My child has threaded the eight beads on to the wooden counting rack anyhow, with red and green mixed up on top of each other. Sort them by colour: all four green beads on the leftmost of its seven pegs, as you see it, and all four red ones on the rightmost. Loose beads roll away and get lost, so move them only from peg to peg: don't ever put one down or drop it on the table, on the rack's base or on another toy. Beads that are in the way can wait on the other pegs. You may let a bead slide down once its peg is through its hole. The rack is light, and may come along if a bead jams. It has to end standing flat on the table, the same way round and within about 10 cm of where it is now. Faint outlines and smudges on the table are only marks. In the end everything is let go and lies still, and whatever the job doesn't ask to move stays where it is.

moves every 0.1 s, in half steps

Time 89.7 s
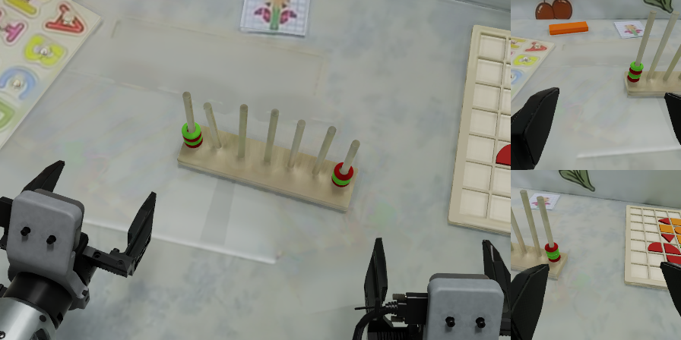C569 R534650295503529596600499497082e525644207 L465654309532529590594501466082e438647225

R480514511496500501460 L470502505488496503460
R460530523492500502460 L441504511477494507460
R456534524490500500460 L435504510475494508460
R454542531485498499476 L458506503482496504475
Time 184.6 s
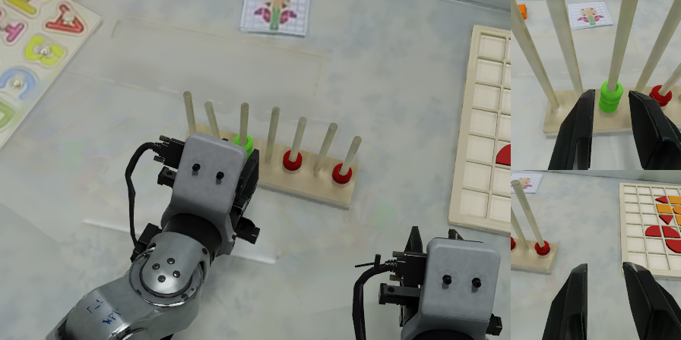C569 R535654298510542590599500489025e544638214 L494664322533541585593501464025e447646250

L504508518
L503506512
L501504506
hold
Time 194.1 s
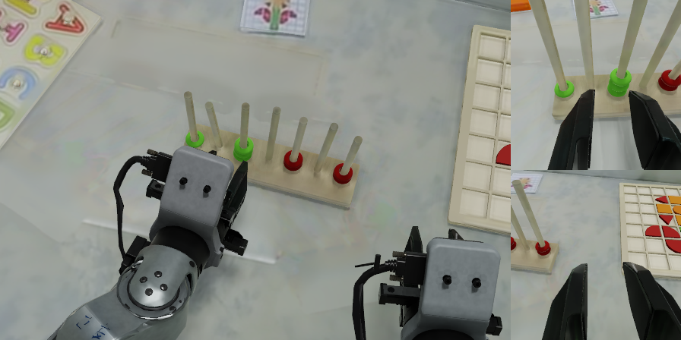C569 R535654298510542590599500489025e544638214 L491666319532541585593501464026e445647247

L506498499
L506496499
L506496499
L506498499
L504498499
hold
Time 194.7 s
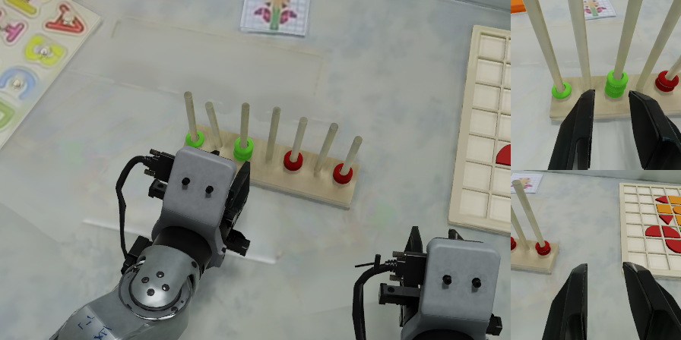C569 R535654298510542590599500489025e544638214 L492666319533541585593501463026e446647247

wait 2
L508500507
L513502513498500502500
L513508520
L509512521
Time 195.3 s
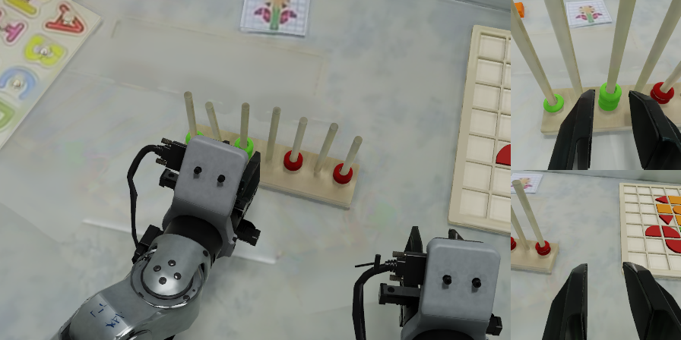C569 R535654298510542590599500489025e544638214 L494666322533541585593502463026e448647249

L503512516
L501508514
L497506507
L499502504
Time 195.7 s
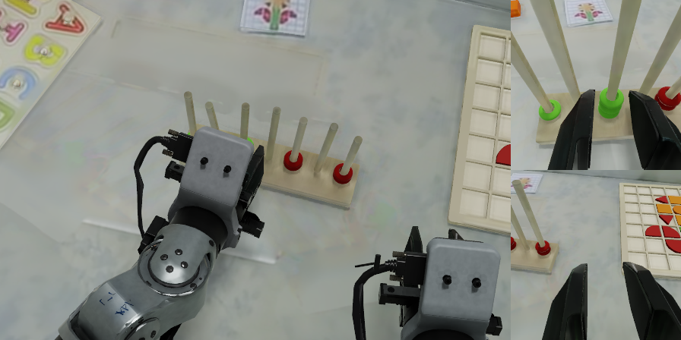C569 R535654298510542590599500489025e544638214 L495667323533542585593502463026e449646251

L498500502500500498485
L497502503500500500485
L498502500500500500492
L498502500500498500493
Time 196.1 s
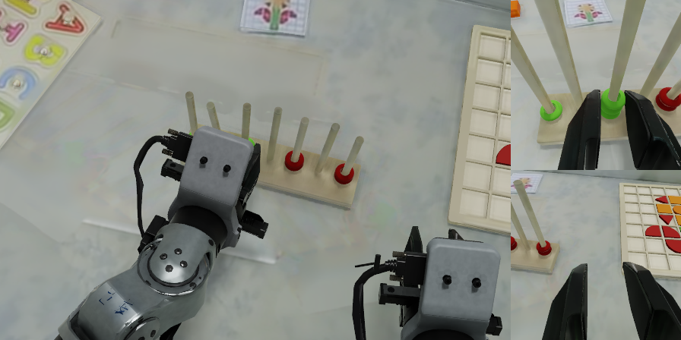C569 R535654298510542590599500489025e544638214 L495667324533541585593502463018e449646251

L498500500500498500493
L498502500500500500493
L498488500
L496474499
L498446500
L500428502
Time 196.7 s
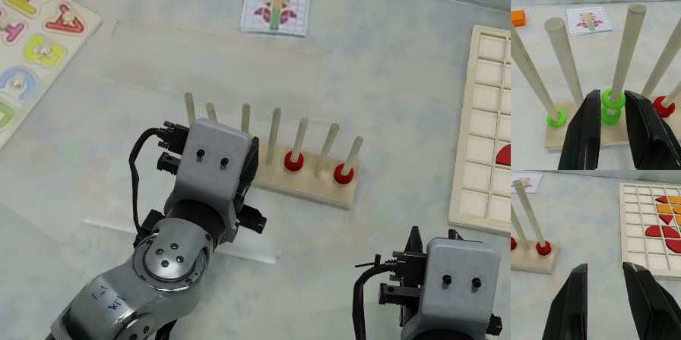C569 R535654298510542590599500489025e544638214 L495661324533541585593502463018e449646252

L502420502
L502420500
L502428500
L502436498
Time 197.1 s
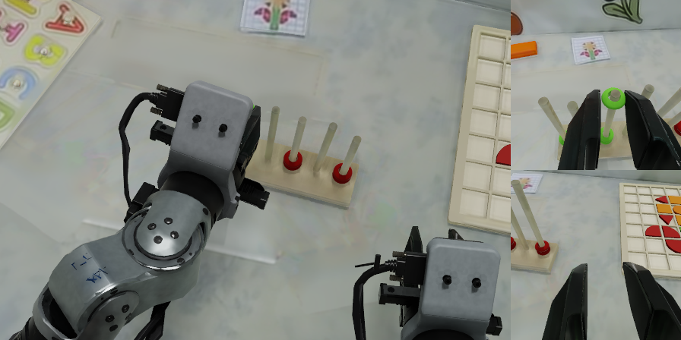C569 R535654298510542590599500489025e544638214 L495647325533540585593502463018e451644257

L496458499498502500490
L492474500498506500490
L474488504498516500490
L463494508498524500490
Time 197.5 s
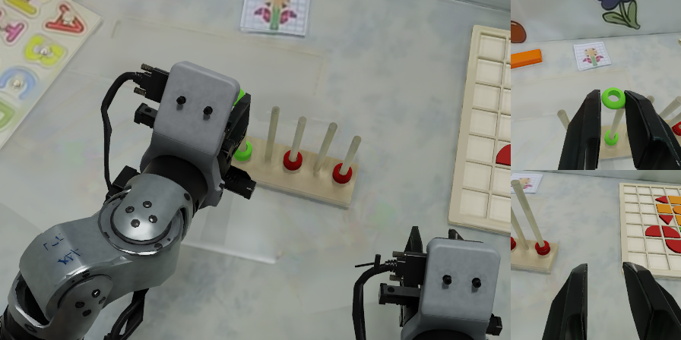C569 R535654298510542590599500489025e544638214 L491643326537542583591503458018e449642260

L470496505500522498490
L480502500497520497490
L482500502499518496490
L477502507500516498490
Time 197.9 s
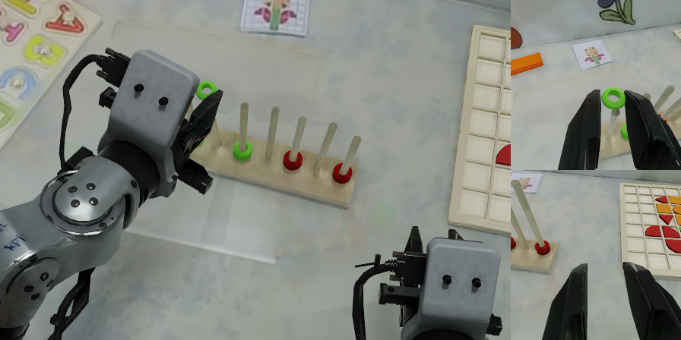C569 R535654298510542590599500489025e544638214 L487643326546542578585503448018e440640261

L482504504500512498490
L484504503500510498490
L488502503500506498490
L487504505500504498490
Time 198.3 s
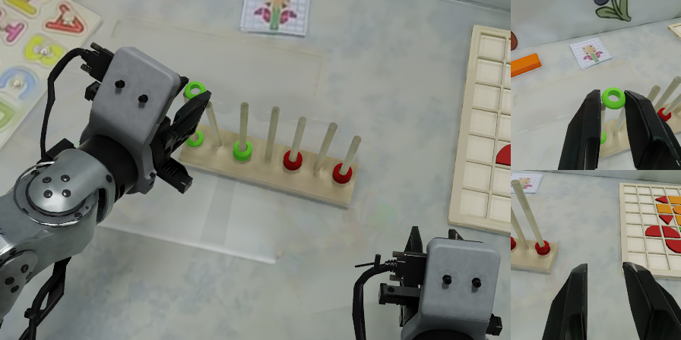C569 R535654298510542590599500489025e544638214 L485644327552542575582502442018e436639261

L487508505500504498490
L485510505500504500490
L489506507
L493502504
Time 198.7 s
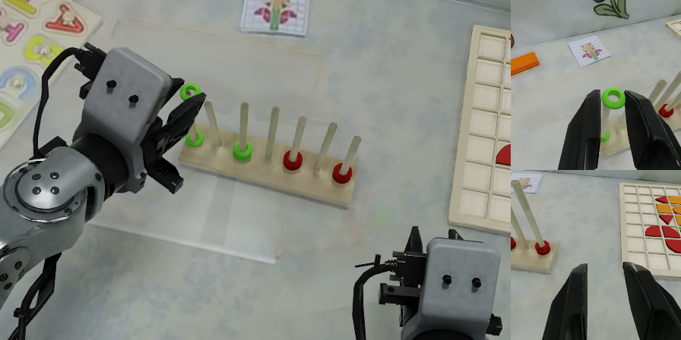C569 R535654298510542590599500489025e544638214 L483645327554542573580502440018e434638260

L493502504
L493500504
L493500504
L493500504
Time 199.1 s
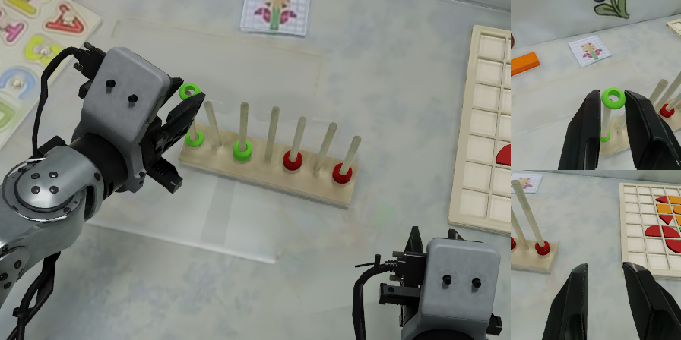C569 R535654298510542590599500489025e544638214 L483645327554542573580502440018e434638260

L494500501
hold
hold
hold
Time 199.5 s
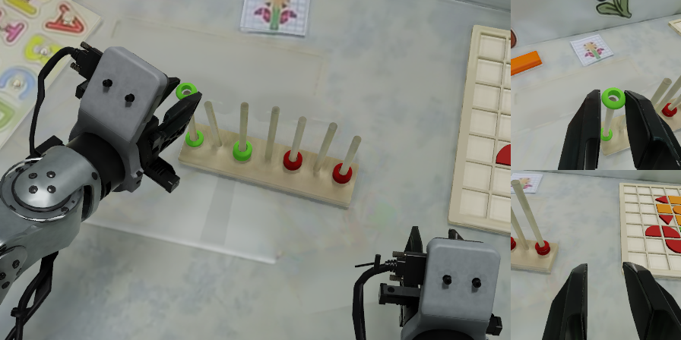C569 R535654298510542590599500489025e544638214 L482645327553542574580502441018e434638260

hold
hold
hold
L502500500500502498490
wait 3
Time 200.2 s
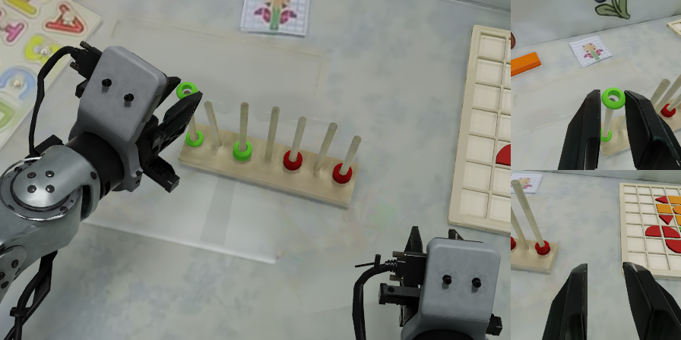C569 R535654298510542590599500489025e544638214 L483645327554542573580501440018e433638260

hold
L500502500
L500502500
L500502500
L500504500
L500506500
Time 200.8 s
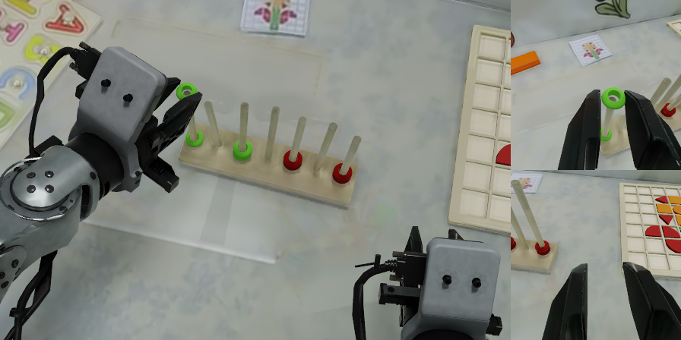C569 R535654298510542590599500489025e544638214 L483646327554541573580501440018e433638260

L500506500
L500506500
L500508500
L500506500
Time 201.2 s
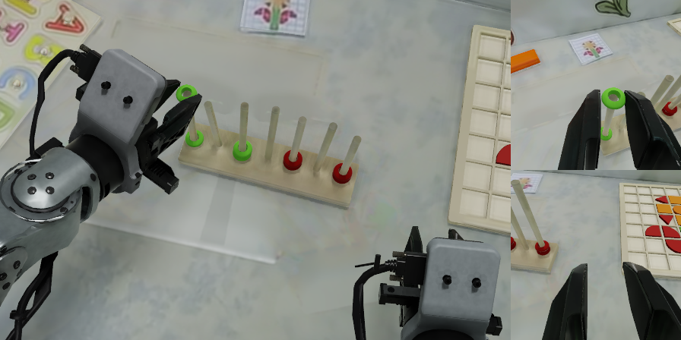C569 R535654298510542590599500489025e544638214 L482647327554542573580501440018e433638260

hold
hold
hold
L502508500
L502514500
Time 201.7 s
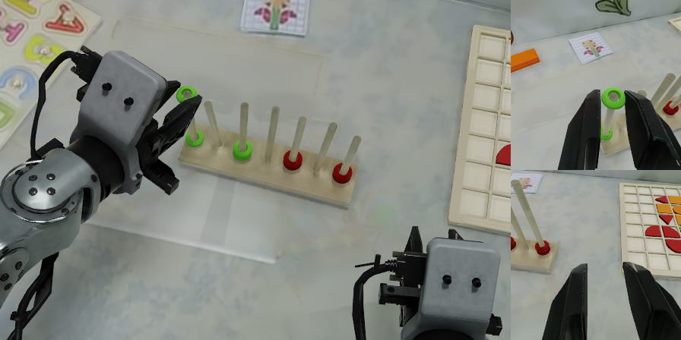C569 R535654298510542590599500489025e544638214 L482648327554542573580501440018e433638259

L500510500500500500514
L502504500500500500508
hold
hold
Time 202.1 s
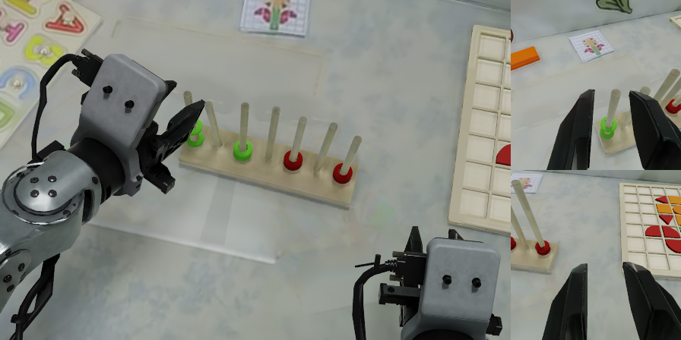C569 R535654298510542590599500489025e544638214 L482649327554542573580501440026e433639259

hold
hold
L491500486
L481500471
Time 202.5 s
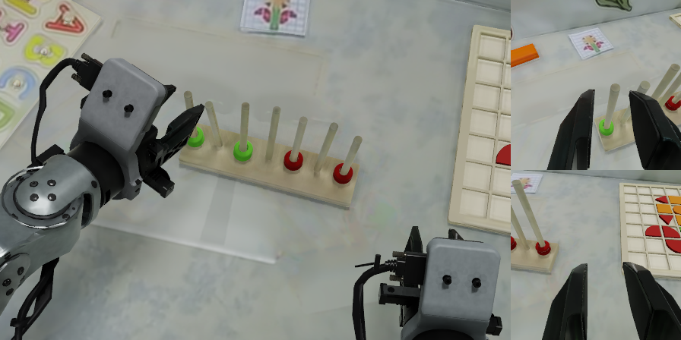C569 R535654298510542590599500489025e544638214 L481650326554543573580501440026e433639257

L495516460502490500500
L518532459503482497500
L523526472504486499500
L524530480504482501500
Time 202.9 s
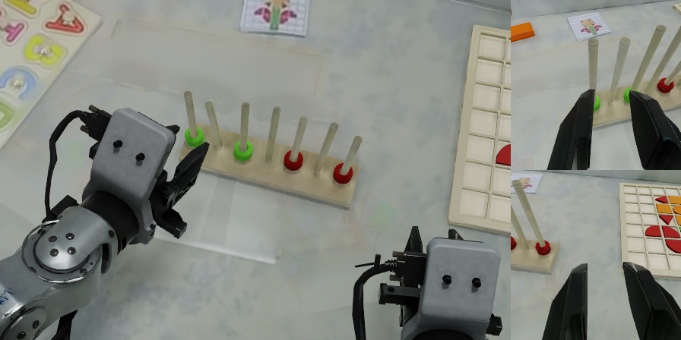C569 R535654298510542590599500489025e544638214 L483655320547542577585501448026e435644250

L531538481502480502500
L531538481502484500500
L521534491503486503500
L519532494502488502500
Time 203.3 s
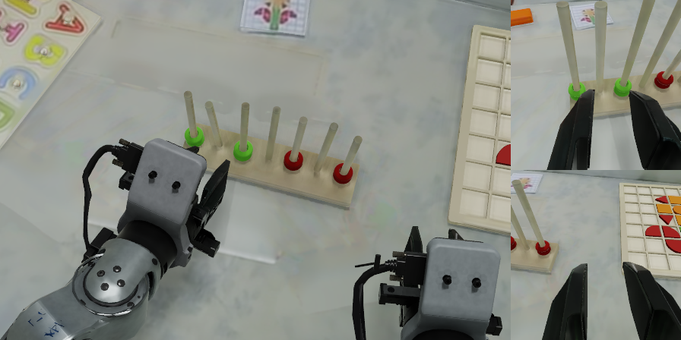C569 R535654298510542590599500489025e544638214 L488661317539541582590501456026e440647246

L521532493500488500500
L517528494500490500500
L515522495500492500500
L511516495
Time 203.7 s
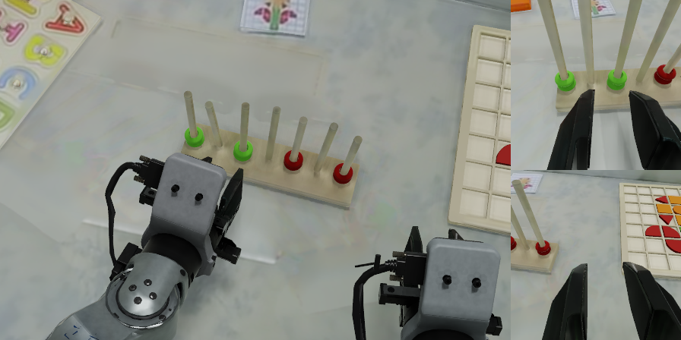C569 R535654298510542590599500489025e544638214 L490666317534541584593501462026e444648245

L510512500
L510510506
L510508510
L513508512
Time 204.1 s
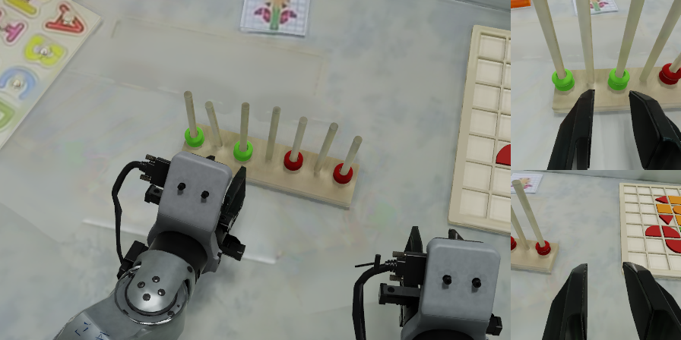C569 R535654298510542590599500489025e544638214 L491668318533542585593501463026e445648245

L510506506
L509502502
L506498499
L506496499
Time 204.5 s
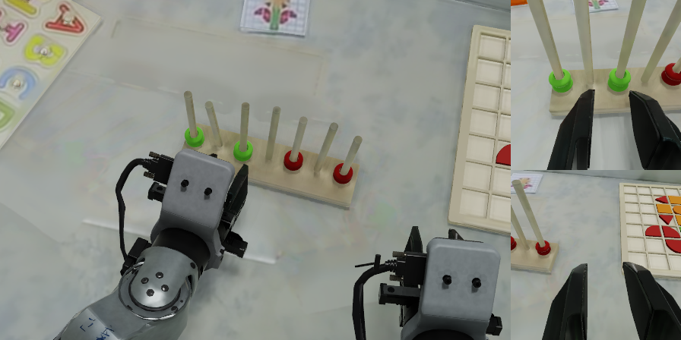C569 R535654298510542590599500489025e544638214 L491669319533542585593501463026e446648246

L506496499
L506496499
L506496499
L506496499
L504496499
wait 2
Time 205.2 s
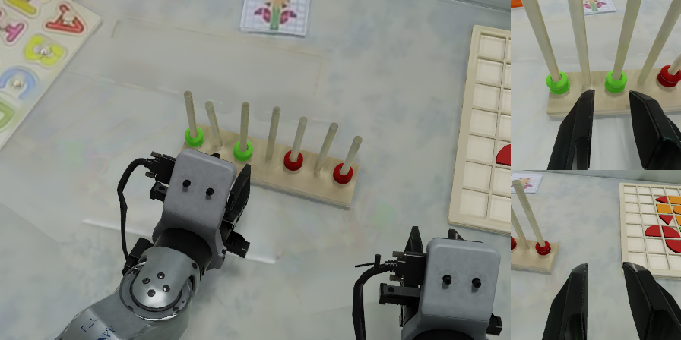C569 R535654298510542590599500489025e544638214 L492668319533541585593501463026e446648246

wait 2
L506502507
L511504514
L513510520
L507512521
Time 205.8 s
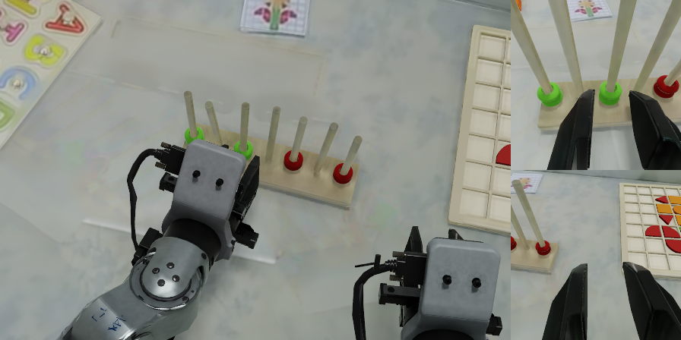C569 R535654298510542590599500489025e544638214 L494668322534541585593501462026e448647248

L504510518
L499508515
L498506509
L497506505
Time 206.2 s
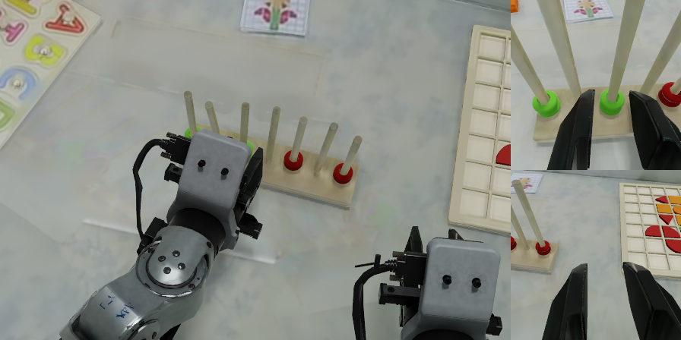C569 R535654298510542590599500489025e544638214 L494669324534541585593501462026e449647250

L498504500500498502484
L498502500500498502484
L498502500500498502491
L498502500500500500493
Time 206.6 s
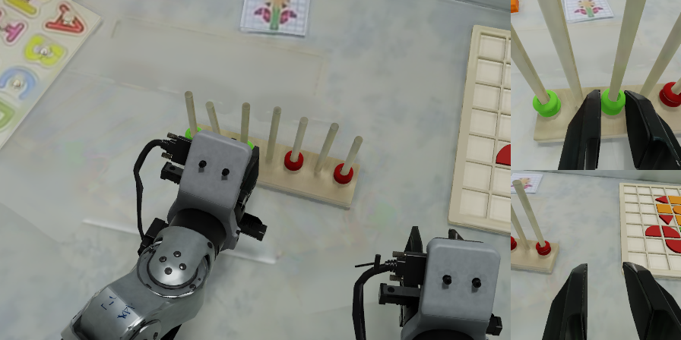C569 R535654298510542590599500489025e544638214 L495669324533541585593501463018e449647250

L498502500500500500493
L498502500500500500493
L498486500
L498470500
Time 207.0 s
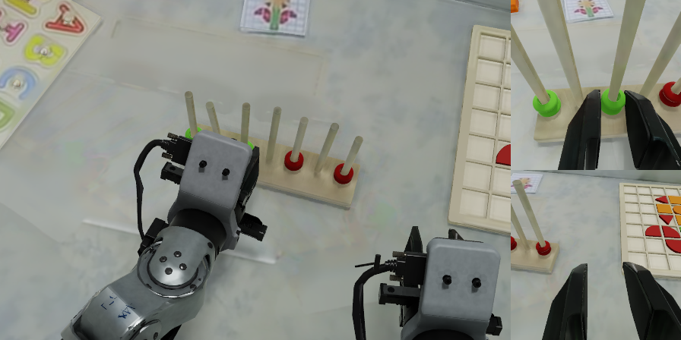C569 R535654298510542590599500489025e544638214 L495668324533541585593502463018e450647250

L500442500
L500424502
L500414502
L500412502
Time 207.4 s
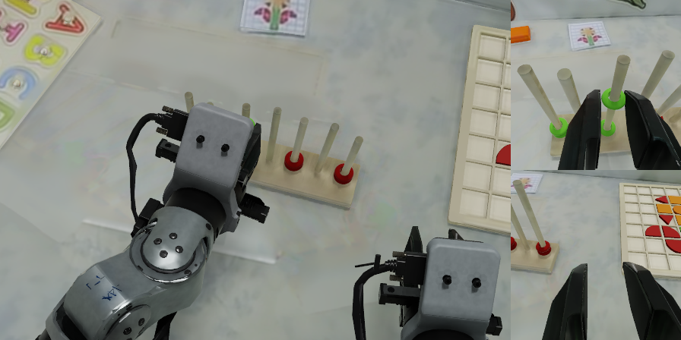C569 R535654298510542590599500489025e544638214 L495654324533540585593502463018e450645254

L500422500
L500432498
L496456499496504501490
L490474500498506500490
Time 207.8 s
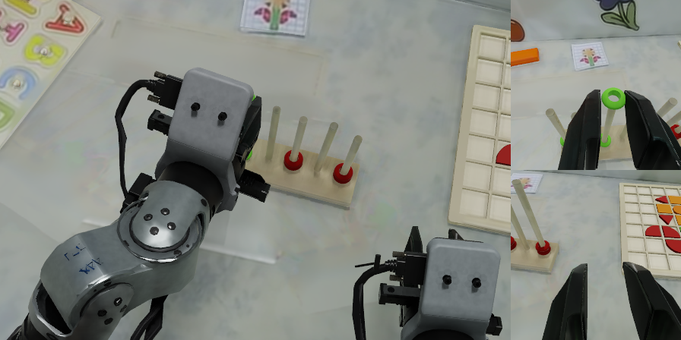C569 R535654298510542590599500489025e544638214 L495643325534541585593502462018e452643259

L472490504498516500490
L461494509500524500490
L468496505498522498490
L480500502497520497490
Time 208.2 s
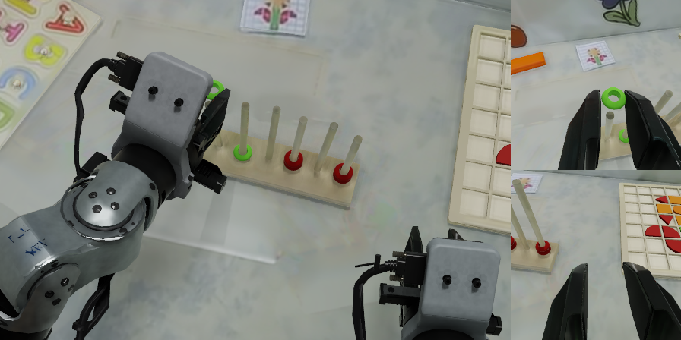C569 R535654298510542590599500489025e544638214 L489643326542542580588503452018e444641261

L482502502499518496490
L475504506500514498490
L480504504499512496490
L483502506499510496490
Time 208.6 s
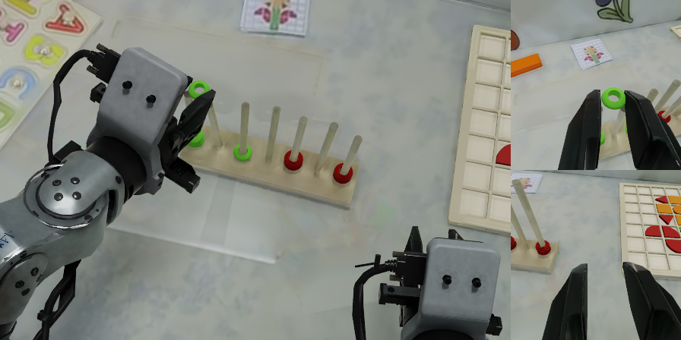C569 R535654298510542590599500489025e544638214 L485644327550542576583503444018e438639261

L487502505500506498490
L489504505498506498490
L486508503
L482510504500504498490
